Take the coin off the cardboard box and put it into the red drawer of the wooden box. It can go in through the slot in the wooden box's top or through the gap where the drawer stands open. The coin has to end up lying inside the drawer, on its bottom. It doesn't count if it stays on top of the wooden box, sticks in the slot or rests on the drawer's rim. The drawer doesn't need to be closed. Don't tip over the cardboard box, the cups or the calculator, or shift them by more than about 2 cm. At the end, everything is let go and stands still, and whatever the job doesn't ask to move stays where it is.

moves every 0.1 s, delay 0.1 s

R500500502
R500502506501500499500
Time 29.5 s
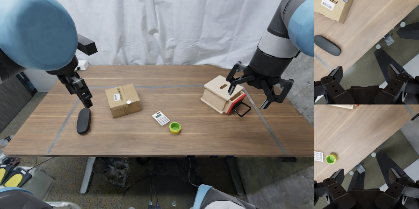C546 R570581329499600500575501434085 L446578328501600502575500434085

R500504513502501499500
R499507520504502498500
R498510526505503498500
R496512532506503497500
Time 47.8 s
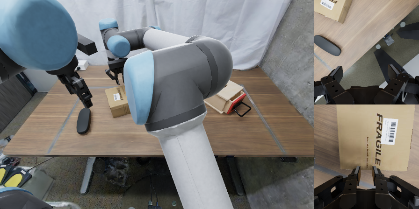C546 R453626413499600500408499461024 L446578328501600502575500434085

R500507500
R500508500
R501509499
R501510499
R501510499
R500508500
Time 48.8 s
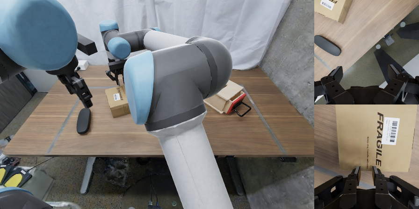C546 R453628413499600500408499461024 L446578328501600502575500434085

R500508499
R500507499
R500506500
R500506500
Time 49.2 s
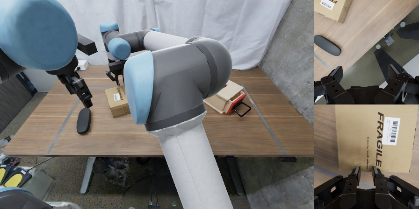C546 R453628413499600500408499461024 L446578328501600502575500434085

R500504500
R500502500
hold
hold
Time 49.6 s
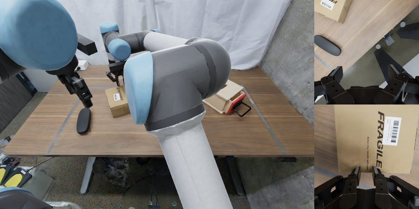C546 R453629413500600499408499461024 L446578328501600502575500434085

R500502500500500499495
R500502500500500499495
R500503500
R499502499
R499502499
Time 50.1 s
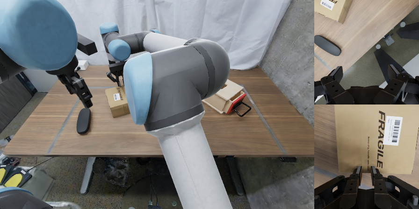C546 R453630413500600499408500461019 L446578328501600502575500434085

R499503499
R499503499
R499504499
R499504499
R499504499
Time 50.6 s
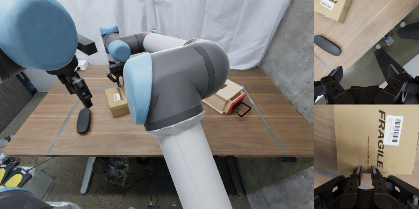C546 R453631413500600500408500461019 L446578328501600502575500434085

R499504499
R500503498
R500503498
R500503498
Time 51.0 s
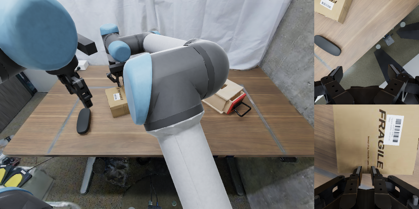C546 R453631413500600500408500461019 L446578328501600502575500434085

R500503499
R500503499
R500503498
R500503498
R500503498
R500503499
R500503499
R500503498
R500503498
R500503498
R500503498
R500503498
R500501498
R500499498
R501499496
R501500494
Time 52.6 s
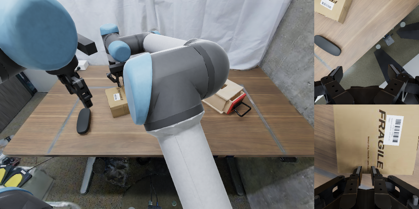C546 R453631413500600500408500461019 L446578328501600502575500434085

R501500494
R501500493
R502500493
R502500492
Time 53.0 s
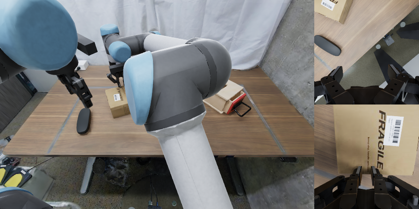C546 R453631412500600500408500461019 L446578328501600502575500434085

R502500493
R501500493
R501500493
R501500494
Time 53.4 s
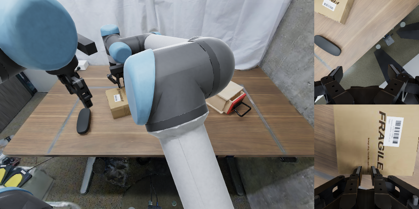C546 R454631410500600500408500461019 L446578328501600502575500434085

R501500495
R501500495
R501500494
R501500494
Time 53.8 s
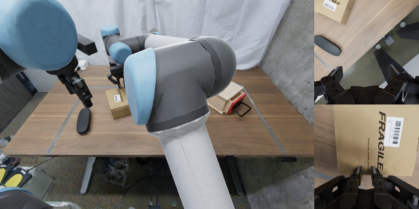C546 R454631410500600500408500461019 L446578328501600502575500434085

R501500494
R501500494
R501500494
R501500494
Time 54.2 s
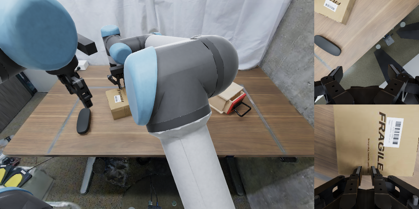C546 R455631408500600500408500461019 L446578328501600502575500434085

R501500494
R501500494
R501500495
R500500496
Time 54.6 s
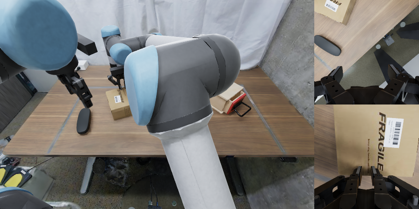C546 R455631408500600500408500461019 L446578328501600502575500434085

R500499496
R500499496
R500499496
R500500497
R499499497
R499499497
R499499497
R500500498
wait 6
R500501499
hold
R499501500
R498501502
R498501504
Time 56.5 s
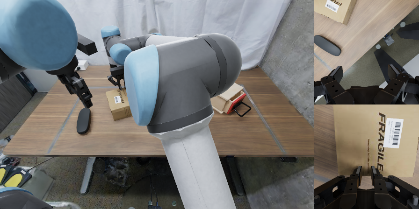C546 R455631407500600500408500461019 L446578328501600502575500434085

R497501505
R498501504
R498502504
R499502504
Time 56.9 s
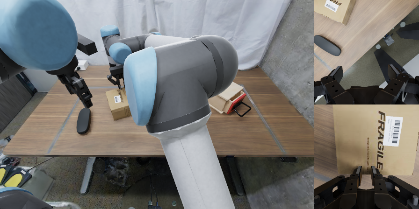C546 R455631408501600499408500461019 L446578328501600502575500434085

R498501506
R498501505
R499502505
R499502504
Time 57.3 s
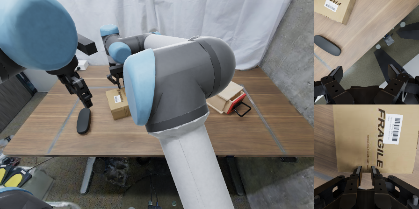C546 R454631409501600499408500461019 L446578328501600502575500434085

R499501504
R499501504
R499502504
R499502504
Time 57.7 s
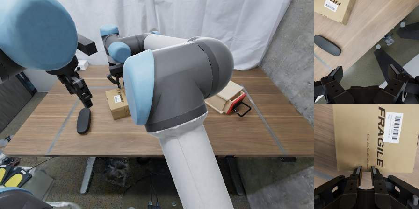C546 R454631410501600499408500461019 L446578328501600502575500434085

R499501504
R499501504
R499502504
R500502503
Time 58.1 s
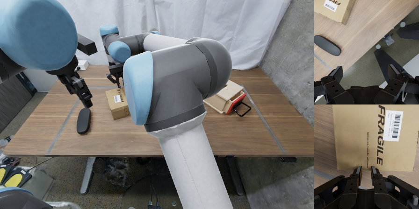C546 R453631411501600499408500461019 L446578328501600502575500434085

R500500502
R500498502
R500499502
hold
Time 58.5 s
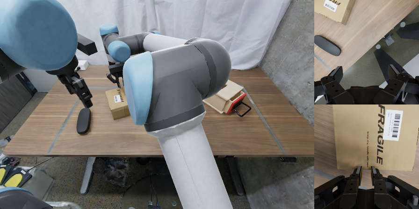C546 R453631411501600499408500461019 L446578328501600502575500434085

hold
hold
hold
hold
hold
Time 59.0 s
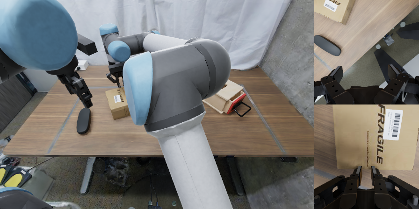C546 R453631412501600499408500461019 L446578328501600502575500434085

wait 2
R501499500
R501499499
R501499498
R501499498
R501498497
R502498496
R502498495
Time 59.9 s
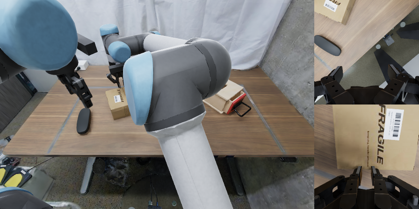C546 R453631411500600500408500461019 L446578328501600502575500434085

R502499496
R501499498
R501499498
R501498498
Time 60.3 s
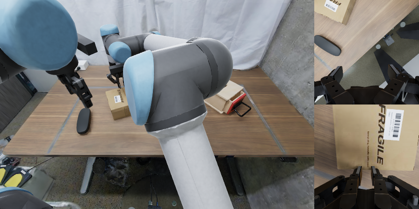C546 R453631411500600500408500461019 L446578328501600502575500434085

R501499498
hold
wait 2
L498503505501501498500
L495506509502502497500
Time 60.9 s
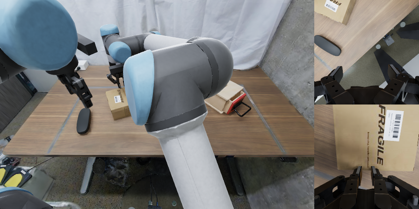C546 R454631410501600499408500461019 L446578328501600502575500434085

L493508513503503496500
L493509513502503496500
L493509513502503496500
L493510512502503496500
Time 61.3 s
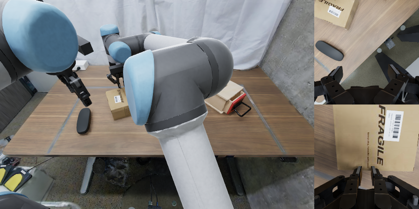C546 R454631410501600499408500461019 L444580332505600505573500432085

L493510512503503496500
L494510513502503496500
L495510513502503496500
L496510513502503496500
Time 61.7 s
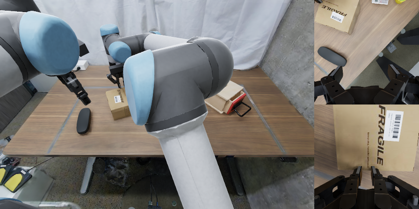C546 R454631410501600499408500461019 L441583338511599508570498429085

L496510513503502495500
L496510514502502495500
L496510514502503495500
L497510513502503496500
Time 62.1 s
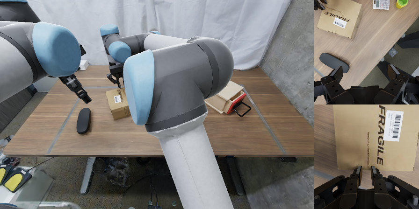C546 R454631410501600499408500461019 L440586342517598512568497426085

L497509513503503496500
L498510513502502496500
L498511513502503496500
L498511513502503496500
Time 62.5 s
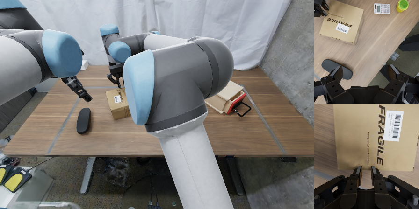C546 R454631410501600499408500461019 L439588347521597514565497424085

L498511513503503496500
L498510514502503496500
L498511513502503496500
L498511513502503495500
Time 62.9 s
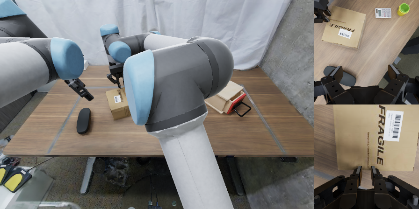C546 R454631410501600499408500461019 L438592352527595517561496421085

L499511513503503495500
L500511514503503495500
L500511514502503496500
L499511513502502496500
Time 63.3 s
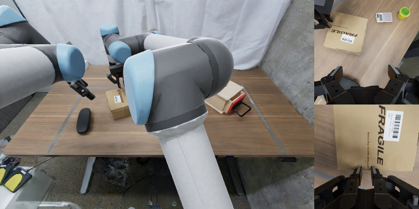C546 R454631410501600499408500461019 L438595357533592519558496419085

L499511513502502496500
L499510513503503496500
L500511513502503496500
L501510513503503496500
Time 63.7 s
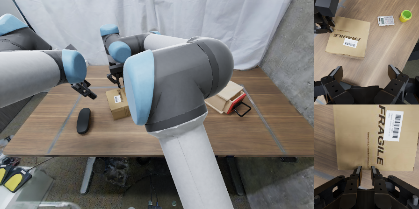C546 R454631410501600499408500461019 L438599362538590521555496417085

L501510513503503495500
L501510513503503495500
L501511513502503495500
L501511514502503496500
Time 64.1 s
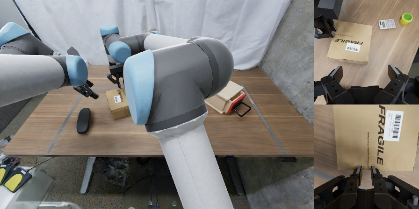C546 R454631410501600499408500461019 L438603367544587523552496415085

L501510513503503496500
L501510513503502496500
L502510512503502496500
L502512512502503496500
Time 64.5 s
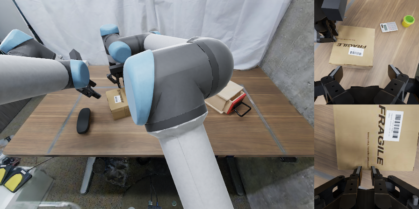C546 R454631410501600499408500461019 L438606371549584524549497413085

L502511512503503496500
L502511513503503495500
L502511513503503495500
L502512513502503495500
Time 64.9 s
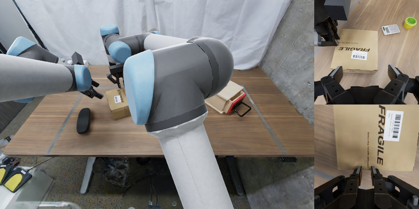C546 R454631410501600499408500461019 L439610375554580525545497411085

L503512512503503496500
L504512511503502496500
L504513510503503496500
L504513510502503496500
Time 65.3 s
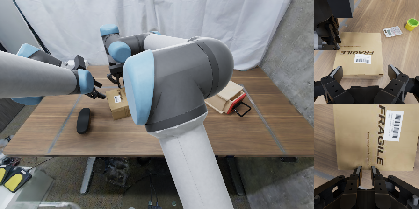C546 R454631410501600499408500461019 L441614380559576526542499409085

L504514510502503496500
L504513510503503495500
L503513510503502495500
L503512508502502497500
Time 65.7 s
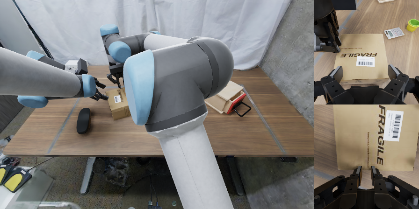C546 R454631410501600499408500461019 L442619383564572526538499408085

L504512507
L505512505
L505511506
L505510505
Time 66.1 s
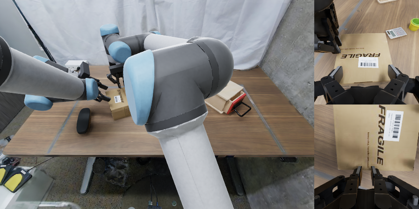C546 R454631410501600499408500461019 L444623385566571526537500407085

L504510504
L504509503
L503508503
L503508503
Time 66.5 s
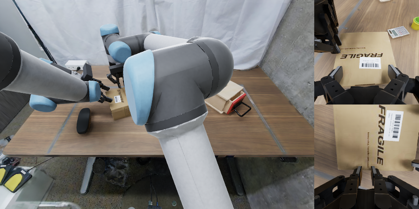C546 R454631410501600499408500461019 L445626387566571527537500407085

L503507502
L503507502
L503505502
L503506502
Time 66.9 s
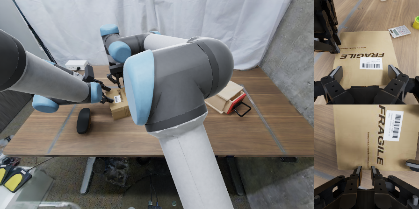C546 R454631410501600499408500461019 L445628387566571527537500407085

L502505501
L501505501
L500505500
L501505500
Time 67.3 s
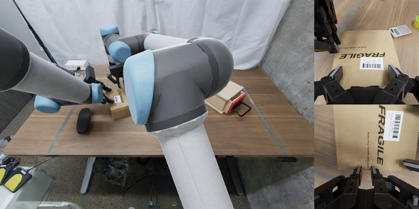C546 R454631410501600499408500461019 L446629388566571527537500407085

L501505500
L500505500
L500505499
L500504499
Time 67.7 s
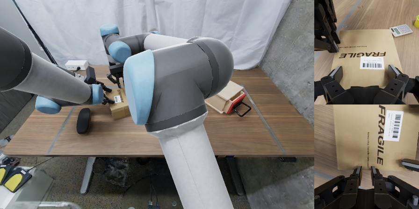C546 R454631410501600499408500461019 L446630388566571527537500407085

L500504499
L500504499
L500505499
L500505499
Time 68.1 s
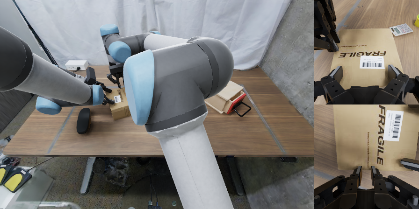C546 R454631410501600499408500461019 L446631388566571527537500407085

L500504499
L500504499
L500505499
L500505499
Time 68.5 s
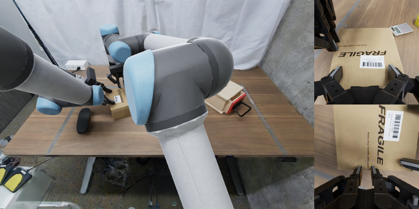C546 R454631410501600499408500461019 L446631388566571527537500407085

L500504499
L500503499
L500503499
L500502499
L500502499
L500502499
L500502499
L500502499
L500502499
L500502499
L500502499
L500502499
L500502499
R501500497 L500502499
R502501494 L500503499
R502501492 L499503501
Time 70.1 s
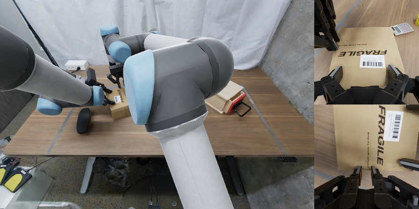C546 R454631410501600499408500461019 L446632388566570527537500407085

R502501492 L499503503
R502500492 L498503504
R503500491 L497502505
R503500491 L496502506
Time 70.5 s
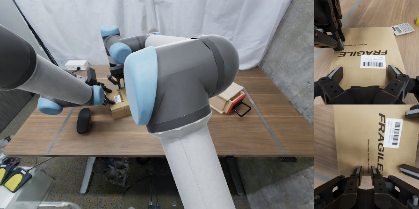C546 R455631408500600500408500461019 L446632389566570526537500407085

R502501490 L496502506
R502501491 L496502506
R502501491 L496502506
R502500491 L496502505
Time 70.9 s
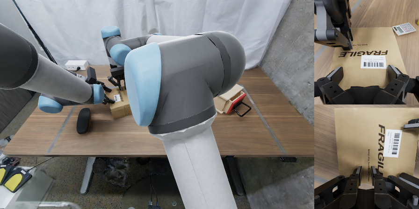C546 R456631405500600500408500461019 L445632391566570526537500407085

R502501490 L497502502
R502501490 L498502501
R502501490 L498502501
R502500490 L498502501
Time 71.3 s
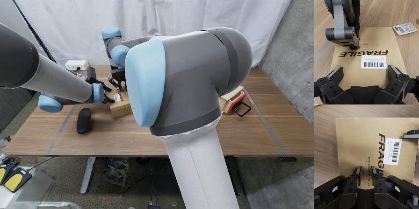C546 R458631403500600500408500461019 L445632392566570526537500407085

R502500490 L498501500
R502501490 L498501500
R501501490 L498501500
R501501490 L498501500
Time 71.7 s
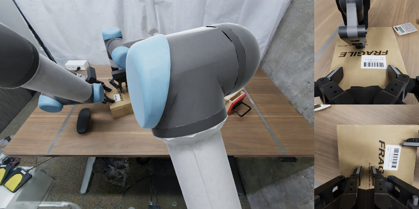C546 R459631400500600500408500461019 L445632392566570526537500407085

R501501490 L498501500
R502501490 L498501500
R502501490 L498501500
R502500490 L498501500
